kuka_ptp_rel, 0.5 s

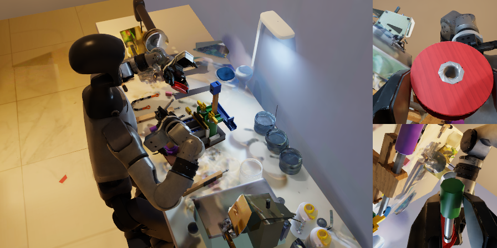R joints -35 -66 1 -30 -6 -67 42, 136 -34 217, -6 89 -46, -53 36 77, 17. L joints -35 54 -5 -1 -87 58 -62, 230 62 225, -8 -97 21, -74 20 64, 55. Camera -43 -771 1028, 22 63 -75, 94 -33 0

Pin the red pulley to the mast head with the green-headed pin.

R: PTP_REL {A1 0.03, A2 -0.34, A3 -0.09, A4 0.28, A5 0.16, A6 -0.30, A7 -0.13}
R: GRIP(0.0)
L: PTP_REL {A1 -2.77, A2 -5.54, A3 -3.73, A4 -0.33, A5 -7.58, A6 3.11, A7 6.50}
L: GRIP(14.2)
